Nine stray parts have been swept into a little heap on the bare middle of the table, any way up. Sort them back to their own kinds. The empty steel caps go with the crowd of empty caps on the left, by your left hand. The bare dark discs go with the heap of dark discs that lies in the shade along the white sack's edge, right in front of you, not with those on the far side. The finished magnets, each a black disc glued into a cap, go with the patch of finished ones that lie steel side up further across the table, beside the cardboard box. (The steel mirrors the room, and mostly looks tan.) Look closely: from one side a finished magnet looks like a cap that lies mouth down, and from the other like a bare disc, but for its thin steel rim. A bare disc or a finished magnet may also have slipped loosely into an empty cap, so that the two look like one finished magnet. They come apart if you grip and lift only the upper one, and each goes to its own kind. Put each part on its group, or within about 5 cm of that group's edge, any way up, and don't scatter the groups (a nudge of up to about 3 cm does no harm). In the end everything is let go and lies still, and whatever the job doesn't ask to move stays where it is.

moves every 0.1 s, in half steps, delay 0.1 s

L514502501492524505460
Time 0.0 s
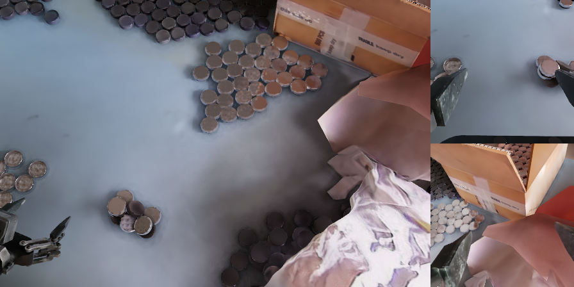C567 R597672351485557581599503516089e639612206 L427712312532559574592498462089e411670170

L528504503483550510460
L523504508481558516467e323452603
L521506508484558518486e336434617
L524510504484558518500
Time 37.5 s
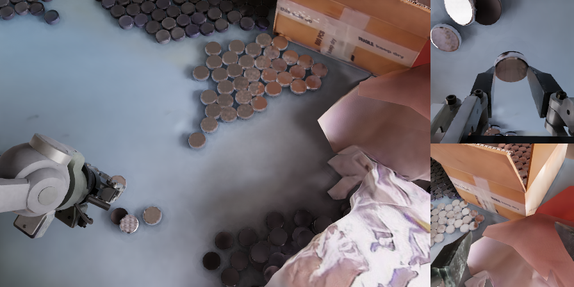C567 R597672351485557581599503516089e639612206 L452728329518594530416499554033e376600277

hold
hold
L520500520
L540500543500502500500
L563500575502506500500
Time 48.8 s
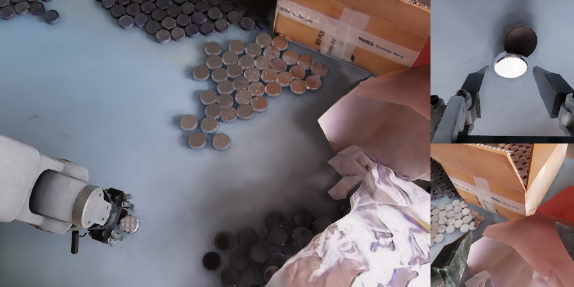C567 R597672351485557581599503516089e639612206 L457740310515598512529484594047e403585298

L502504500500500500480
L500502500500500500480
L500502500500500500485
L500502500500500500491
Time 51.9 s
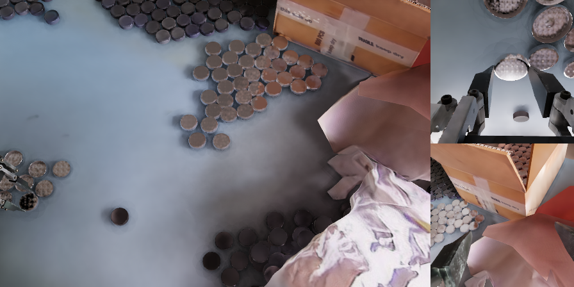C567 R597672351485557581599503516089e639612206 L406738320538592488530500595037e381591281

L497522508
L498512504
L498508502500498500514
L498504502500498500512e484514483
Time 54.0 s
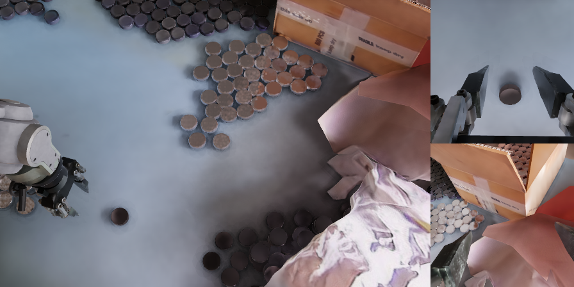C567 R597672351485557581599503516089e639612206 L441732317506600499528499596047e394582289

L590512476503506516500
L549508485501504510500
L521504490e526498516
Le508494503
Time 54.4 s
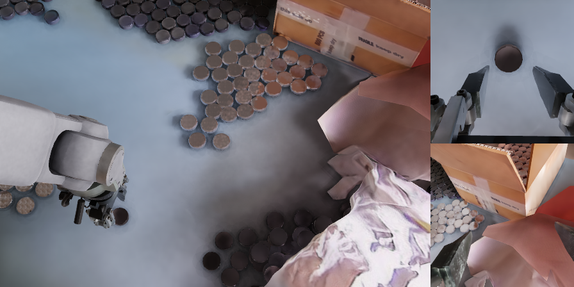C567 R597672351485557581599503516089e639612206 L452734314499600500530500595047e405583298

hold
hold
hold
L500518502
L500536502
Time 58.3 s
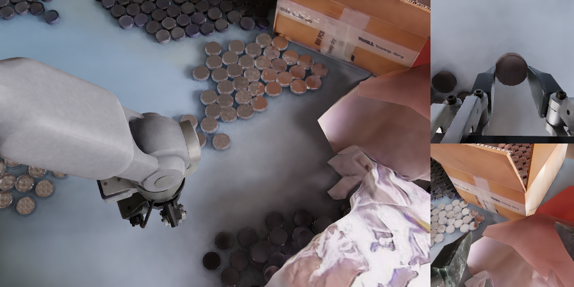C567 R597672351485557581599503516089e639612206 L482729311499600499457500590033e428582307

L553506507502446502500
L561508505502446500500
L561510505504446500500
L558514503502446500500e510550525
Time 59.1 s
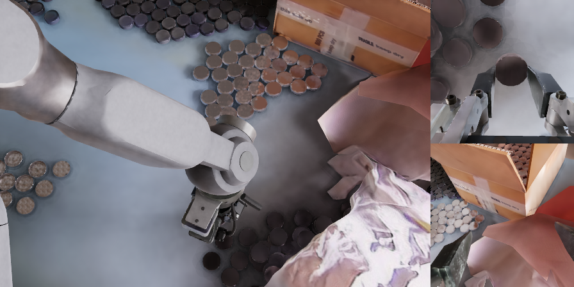C567 R597672351485557581599503516089e639612206 L504736311499600500406499533033e440594315

L520534502500492500500e480576520
L512524499
L508514497
L504506502502498500515e478534504
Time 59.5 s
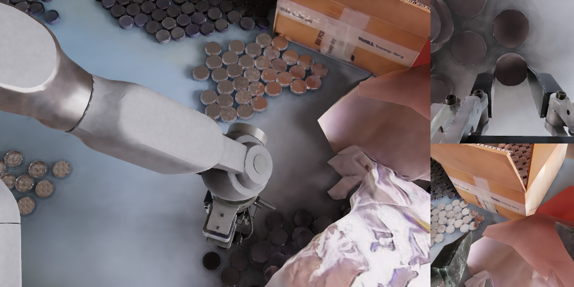C567 R597672351485557581599503516089e639612206 L507740312499600500405499530033e440604317

L502504500502500500515e472538505
L506504495500500498512
L504502496
hold
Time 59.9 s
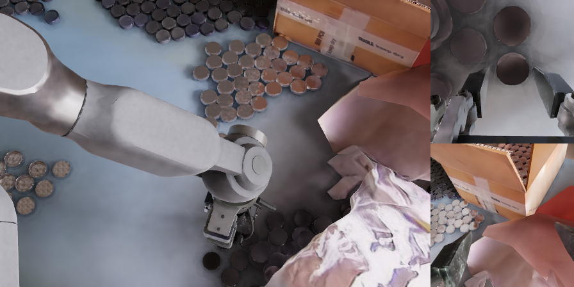C567 R597672351485557581599503516089e639612206 L507741312499600501405499530047e437608318

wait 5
L500486500
L500474500
L496444502500500500524
L492424503500500500524e455472488
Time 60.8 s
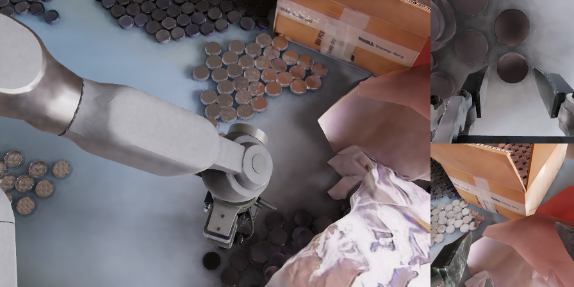C567 R597672351485557581599503516089e639612206 L506736311499600500405499530053e434605316

L470408507500500500517e430462478
L452406502500500498505
L452430506
L462458501
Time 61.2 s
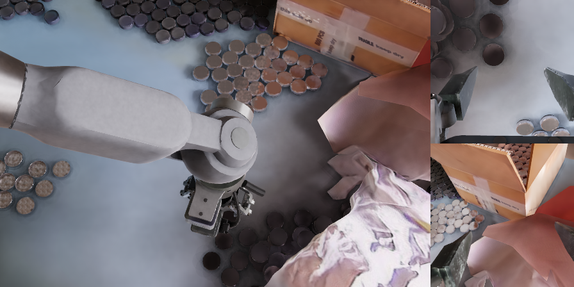C567 R597672351485557581599503516089e639612206 L499719313499600501404499529069e423598313

L480482498
L492494499
hold
hold
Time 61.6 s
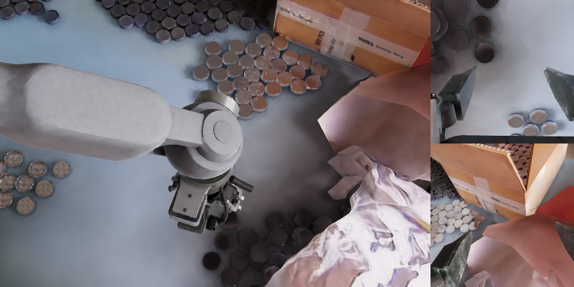C567 R597672351485557581599503516089e639612206 L496717313499600501404499530069e418595310

hold
hold
hold
hold
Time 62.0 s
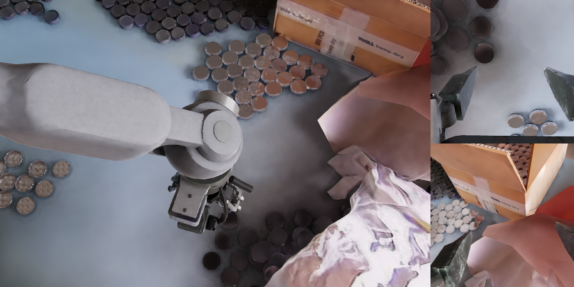C567 R597672351485557581599503516089e639612206 L496717313499600501405499530069e418595310

hold
hold
hold
hold
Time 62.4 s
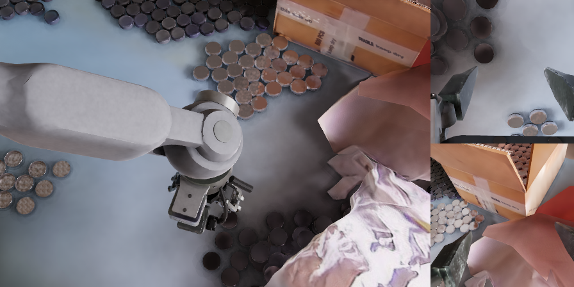C567 R597672351485557581599503516089e639612206 L496717312499600501405499530069e419595310

hold
hold
hold
hold
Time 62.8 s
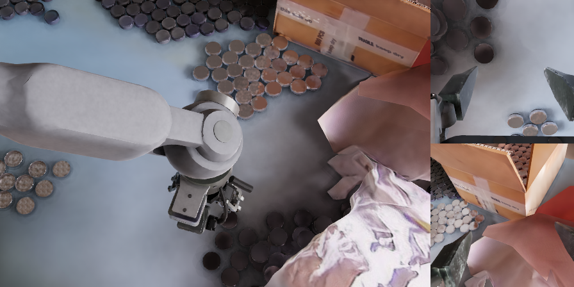C567 R597672351485557581599503516089e639612206 L496717312499600501405499530069e419595310

done
